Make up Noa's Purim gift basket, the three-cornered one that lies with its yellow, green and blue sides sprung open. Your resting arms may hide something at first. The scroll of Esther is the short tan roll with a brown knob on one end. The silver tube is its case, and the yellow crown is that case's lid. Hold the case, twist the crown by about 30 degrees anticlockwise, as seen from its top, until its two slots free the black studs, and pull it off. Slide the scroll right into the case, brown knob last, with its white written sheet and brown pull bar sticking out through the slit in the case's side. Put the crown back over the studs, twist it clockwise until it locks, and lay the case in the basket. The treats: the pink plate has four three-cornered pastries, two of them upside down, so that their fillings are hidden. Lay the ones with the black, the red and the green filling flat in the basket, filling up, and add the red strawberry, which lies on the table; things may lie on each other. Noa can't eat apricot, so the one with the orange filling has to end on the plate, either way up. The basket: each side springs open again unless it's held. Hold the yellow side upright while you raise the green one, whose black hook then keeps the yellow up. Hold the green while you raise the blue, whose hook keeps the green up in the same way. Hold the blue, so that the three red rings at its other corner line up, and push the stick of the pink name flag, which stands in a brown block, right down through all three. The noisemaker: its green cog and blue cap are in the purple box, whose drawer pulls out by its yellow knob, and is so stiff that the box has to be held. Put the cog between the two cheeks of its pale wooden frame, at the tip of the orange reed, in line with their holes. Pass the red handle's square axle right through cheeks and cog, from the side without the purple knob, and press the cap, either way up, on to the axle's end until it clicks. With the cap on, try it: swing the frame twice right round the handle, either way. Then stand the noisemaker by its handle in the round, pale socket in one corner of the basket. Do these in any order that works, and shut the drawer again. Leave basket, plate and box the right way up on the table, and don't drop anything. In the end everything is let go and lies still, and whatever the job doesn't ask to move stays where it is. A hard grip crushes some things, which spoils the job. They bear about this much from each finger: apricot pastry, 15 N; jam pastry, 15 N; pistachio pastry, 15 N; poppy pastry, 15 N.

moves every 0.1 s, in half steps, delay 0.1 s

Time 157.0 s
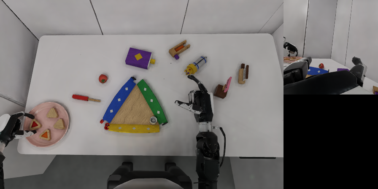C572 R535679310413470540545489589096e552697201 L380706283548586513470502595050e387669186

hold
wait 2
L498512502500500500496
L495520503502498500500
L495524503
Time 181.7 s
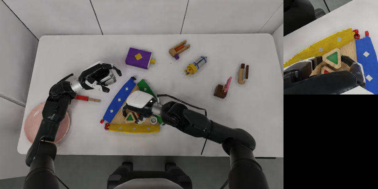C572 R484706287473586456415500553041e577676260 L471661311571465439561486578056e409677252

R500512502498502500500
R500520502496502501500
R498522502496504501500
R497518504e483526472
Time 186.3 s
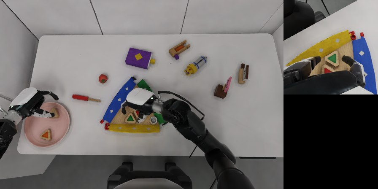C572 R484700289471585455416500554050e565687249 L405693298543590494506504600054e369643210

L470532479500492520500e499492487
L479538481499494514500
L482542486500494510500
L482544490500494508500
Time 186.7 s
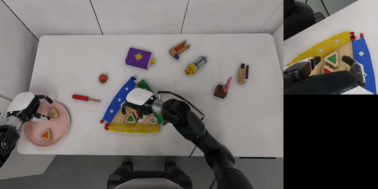C572 R484700289471585455416500555050e564687249 L399698296530595498501502600054e369642208

L483540492499494506500
L485532495499494506500
L493520496
L496510497
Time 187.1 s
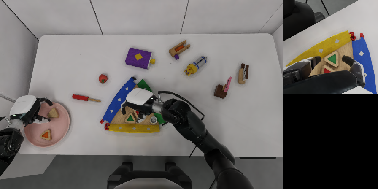C572 R484700288471585455416500555050e564687249 L397704296526597499498501600054e370645207

L498506498
L496506497
L496506497
L498506498
L498504498
hold
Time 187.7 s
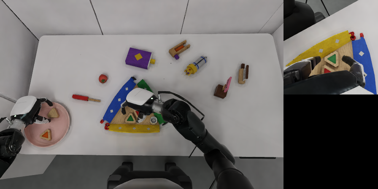C572 R484700288471585455416500555050e564687249 L397705295526597499498501600054e370646207

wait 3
L500510502
L501518504502502500500
L503522505
L505518503
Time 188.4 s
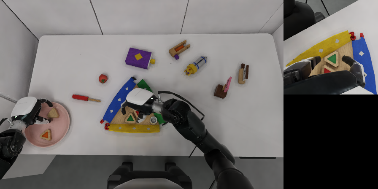C572 R484700288471585455416500555050e564687249 L396708295525597499497501600054e371647207

L505514505
L505508507e511524496
L505508505502502498495e511526494
L505510505503502496495
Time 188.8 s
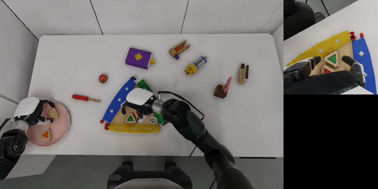C572 R484700288471585455416500555050e564687249 L396710296525597500498501600052e372650207

L502512498500502498493
L500506498500500498492
L502502498500500500492
L502500500500502500492
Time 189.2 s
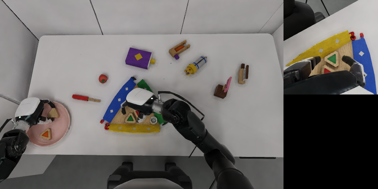C572 R484700288471585455416500555050e564687249 L396712296525597501498500600042e373652206

L504500501500502498492
L504500501500500498495
L502500500500500500495
L502500500500500500506
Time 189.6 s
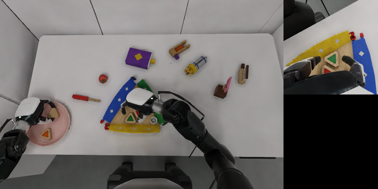C572 R484700288471585455416500555050e564687249 L396712296526597501498500600041e373653206

hold
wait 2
R510484512508506512500 L500466500
R518466522517512524500 L502434500502502500500
R527458528522516529500 L516426510502506492500
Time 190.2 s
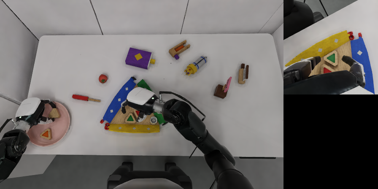C572 R485699290466585459417494556051e565688247 L398709296527596500498501600041e373652206

R531462529520516529500 L532436515497506483500
R529466527520516529505 L551454519496506472500e505512517
R529466529520516529505 L564462526499508467500e512528521
R529470527519516528505 L569462531502508464500
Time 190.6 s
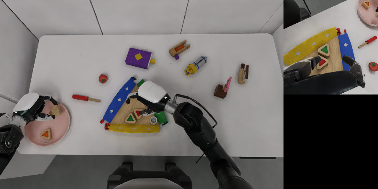C572 R489690296446581477427469561051e569691239 L405700297541591495502505600041e372649208

R531472529517518526500 L570466529499508465500
R529472529517518526500 L569464531499508465500
R527468528519516528500 L573462532500510463500
R526468530520516529505 L573462532500510463500
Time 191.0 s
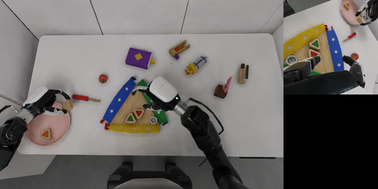C572 R494683302430571495442447562052e570692232 L420694301562577489509506599041e375655214

R526470530519518526505 L571464531500508463500
R524470530519516526505e514498491 L571466529499508465500
R524468530519516528500e520496500 L574468526499510465500
R523474525519514525500 L576468526500510463500
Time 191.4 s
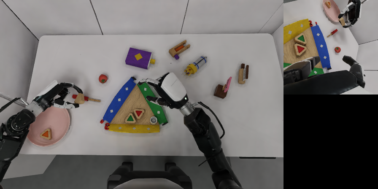C572 R499676309417555514462428559054e570693228 L434688306579559484516506599041e379662221

R519472525519512525500 L576466526498510463500e529526545
R515472524518510522500e509494514 L576468526498510463500e529524545
R515472526516510522500e516492522 L574470528499510465500
R512478521515508515505 L574468528499508465500
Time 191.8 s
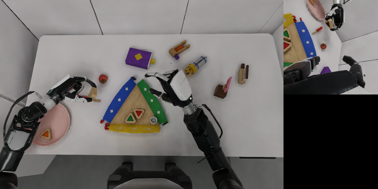C572 R503669313411537528481416550054e570693229 L448682310590536477524503597041e386668228

R510480519513508515505 L576468526498508463500
R509480514511508515500 L577468524498510463500
R509480514509506514500e517488526 L577468524498510463500
R509482514508506512500e530484531 L577468524498510463500
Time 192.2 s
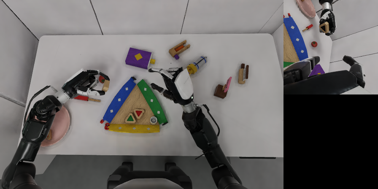C572 R506665316410524535493410544055e570693231 L462677314595512471529499596041e396675236

R504490511507504506500 L579468523498510463500e560526543
R499496506 L577470522498510463500e563522542
Re525486519 L573472524497510465500
Re532482521 L567474522496508469500
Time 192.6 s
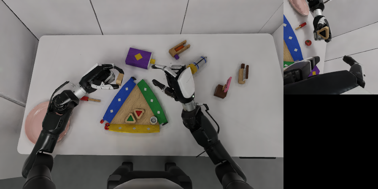C572 R507664318410519539499409541055e573691235 L476671318593487465534493594041e407681243

L563474519498508471500
L556476516498506473500
L550478517499504475500
Re528482520 L540480515498504479500
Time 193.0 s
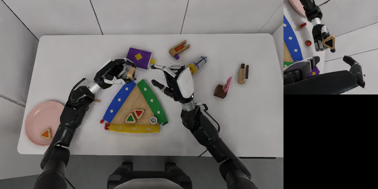C572 R506664318410519538498409540055e577689237 L488667322587468462536488592041e420684249

Re533478525 L534482515498504481500
L526484512499504485500
L523486509501502488500
L511488506502500492500
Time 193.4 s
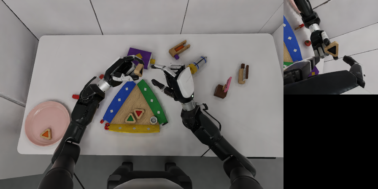C572 R507663318410519538498408540056e580687240 L494665324582458460538486592041e427685252

Re516490512 L501492504
Re514490511 L495494503
L495494503
L495494503
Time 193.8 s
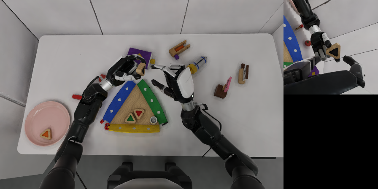C572 R506663318410519538498408540056e581686241 L496664324581456460538485591041e429686252

L495494503
L496496501
hold
hold
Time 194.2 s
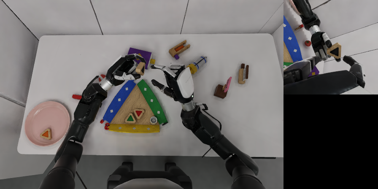C572 R506663318410519538498408540056e581686241 L495663324581456460537485592041e429685252

hold
R484500509500496500500
R470502516502494498500
R467502520504494499500
R470500514502494500500e491484541
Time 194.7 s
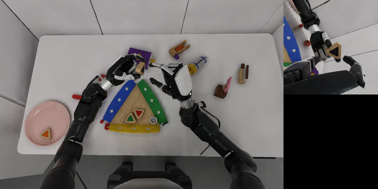C572 R504664320409519537497408540056e580685244 L495663324580456460537484592041e429685252

R475502511e496482536
R476504507
R480504506
R484504507
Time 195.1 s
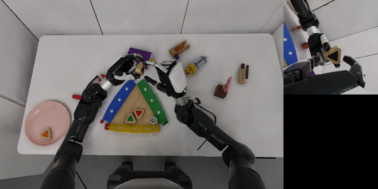C572 R500664322408518535496408539056e578683250 L495663324580456460537484592041e429685252

R483504505e494490521
R483504505e495488523
R481504502
R491502502502498498495
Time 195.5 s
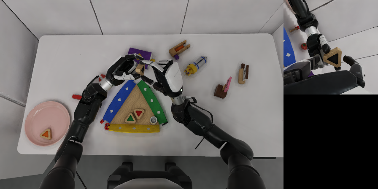C572 R496664323408518535497408539056e577682252 L495663324580456460537484592041e429685252

R497502504502500500495
R498502502500500500492
R496502499500498500492
R496500497500498500492
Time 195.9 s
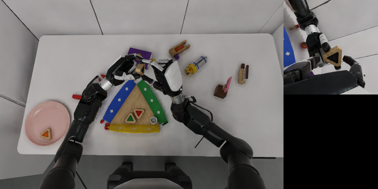C572 R497664324408518536496408538052e577681253 L495663324580456460537484592041e429685252

R496500497500500500492
R496502499500500500492
R498502500500500500492
R498502498500500500492
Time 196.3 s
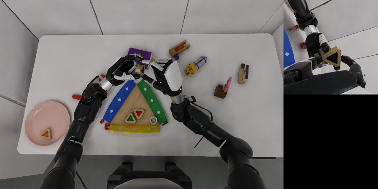C572 R496664324408518535497408538041e576681254 L495663324580456460537484591041e429685252

R498502498500500500492
R498502500500500498495
R498502500500500498506
hold
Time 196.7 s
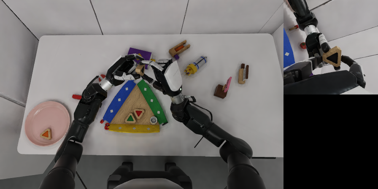C572 R496664324408518535497408538041e576681254 L495663324580456460537484591041e429685252

hold
hold
hold
L502500500500500500527
L502500500500500500527
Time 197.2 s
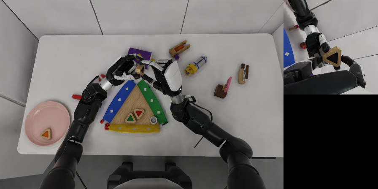C572 R496664324408518536496407538041e576681254 L495663324580456460537484591043e429685252

L500500500500500500513
R504498503 L500500500500500500505
R504498503
R504498503
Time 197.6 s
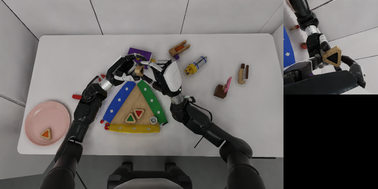C572 R496664323408519535496407538041e576681254 L495663324580456460537484591056e429685253

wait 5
L472508519
L441516539
R502516492493498486500 L440516541
R503532486488496471500 L456510534
R506532483489496465500 L481502514
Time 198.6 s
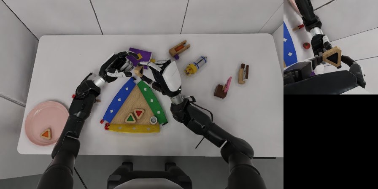C572 R495666323409525533490409541041e578680253 L487666329581456460537485592056e428682256

R504528480491496463500 L495498505
R500526480491496463500
R501526478491494463500 Le511506496
R500526480493494466500 Le511506496
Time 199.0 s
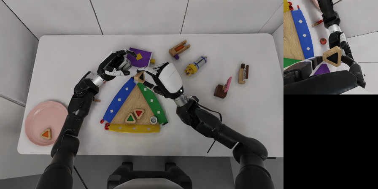C572 R496674320418550528466419548041e587677253 L486666331581457460537484592056e427681257

R500526482493496466500
R500526482491496463500 L502504498
R500524482491494463500 L500504498
R500522482493494464500
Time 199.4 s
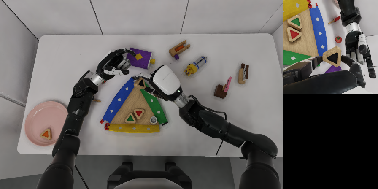C572 R496681316433571521446434552041e592672255 L485665331581457460537483592056e428682257

R499524484493494464500e498492510
R497524483493494466500e490502508
R497522485490498469500
R495520487492498468500
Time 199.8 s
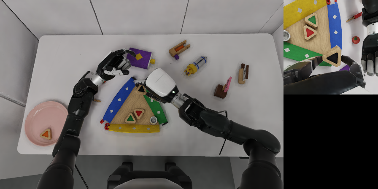C572 R497688312454588513429455554041e592669259 L485665331581456460537484592056e429682257

R490516488494494468500
R489518485492494468500e467504520 Le511506496
R493520486492494468500e461514512 Le511506496
R490518488491498476500
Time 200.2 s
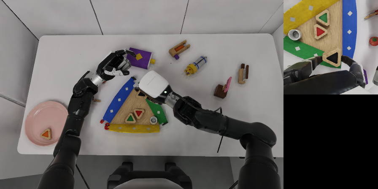C572 R497693310477597506420477555041e588667264 L485666331581457460537484591056e429682257

R494520491493498476500
R493522494496498479500
R491528492495496483500e468522497
R494536491497496487500e471532482
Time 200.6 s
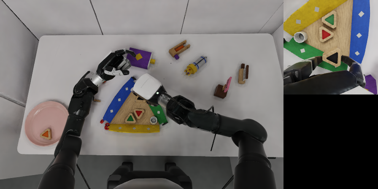C572 R496698307493600501416494554041e583668266 L485666331581456460537484592056e430682257

R496540491495498493500
R499536494495500495500
R500528498499500494500
R498514500e484526478
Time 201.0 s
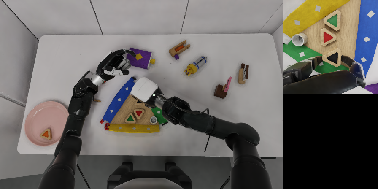C572 R496704306499600498415500553041e579672264 L485665331581456460537484592056e430682257

R498506498e486524479
R498504498
hold
hold
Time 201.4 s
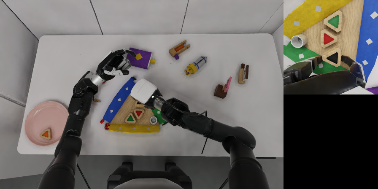C572 R496706305500600498415501552041e577675261 L485666331581456460537484592056e430682257

hold
hold
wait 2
R502510500498500502500
R506518501
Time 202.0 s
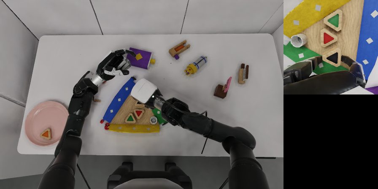C572 R496706306500600499415501553041e577676261 L485666331581456460537484592056e430682257

R508522500e494526468
R509520498498502502500e489530465
R503514496495504503500
R500514498
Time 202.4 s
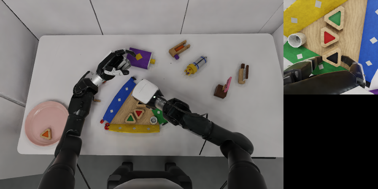C572 R497709306499600498415500553041e576679257 L485666331581456460537484592056e430682257

R498514500502500502500
R496514499e486520479
R496516497e485520476
R495510497498500502521
